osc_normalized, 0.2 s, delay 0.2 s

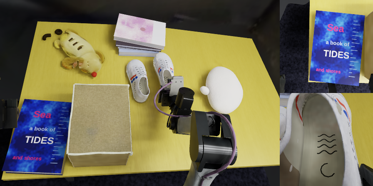R 506 -274 69, 92 1 -39, 3 -100 5, 65. L 271 278 306, 47 1 -88, 3 -100 1, 90. Camera 1 2 853, 51 -15 -84, -8 -99 14

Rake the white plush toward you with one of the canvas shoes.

[0.001, 0.001, -0.012, 0.000, 0.000, 0.000, 0.42, 0.000, 0.000, 0.000, 0.000, 0.000, 0.000, -1.00]
